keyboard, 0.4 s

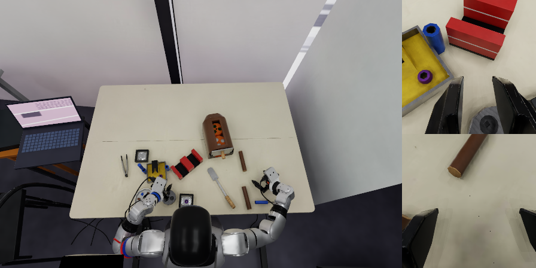R 288 1035 259, -51 63 59, 80 9 59, 80. L -165 1007 217, 37 64 67, 89 -3 -46, 28. Camera 1069, 0 90 43, 100 0 0

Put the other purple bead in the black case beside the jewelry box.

L> a21 w21 k1 q17 j1 x1
